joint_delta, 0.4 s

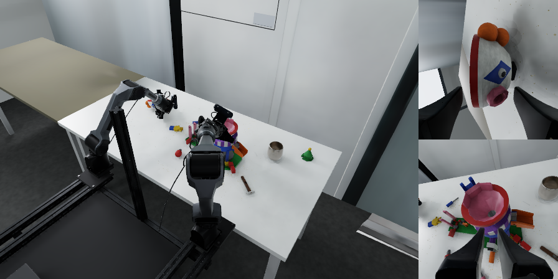R joints 37 71 -45 -42 23 73, 319 -132 239, 77 23 -60, 7 -96 -28, 16. L joints -5 132 -80 87 55 -34, 497 435 70, 41 80 -43, -32 -31 -89, 70. Camera -458 -636 948, 63 45 -63, 59 -81 1

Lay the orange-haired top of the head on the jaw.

R500500500500500500501 L502500501506489500463
